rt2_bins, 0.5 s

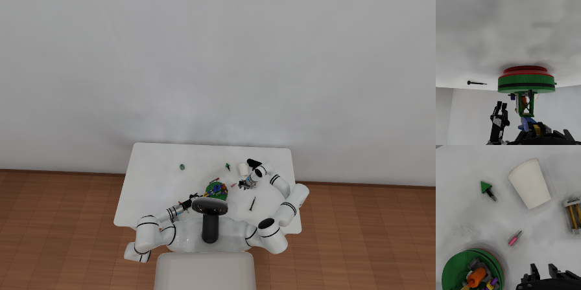R 348 -190 93, 6 22 -97, -17 -96 -23, 23. L 269 64 120, 52 -82 -24, 84 54 -2, 10. Camera -149 -22 1473, 50 0 -86, 1 -100 1

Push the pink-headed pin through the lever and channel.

0 143 147 109 109 141 56 155 128 128 128 128 128 128 255
